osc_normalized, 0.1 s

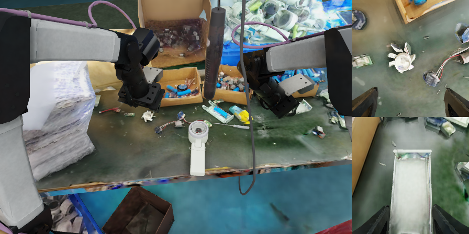R 439 -272 42, 22 -64 -74, -93 -36 4, 42. L 383 156 85, 24 -6 -97, -27 -96 0, 65. Camera -81 4 569, 66 10 -75, 9 -99 -4

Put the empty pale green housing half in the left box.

[-0.001, -0.001, 0.007, 0.000, 0.000, 0.000, 1.00, 0.000, 0.000, 0.000, 0.000, 0.000, 0.000, -0.49]
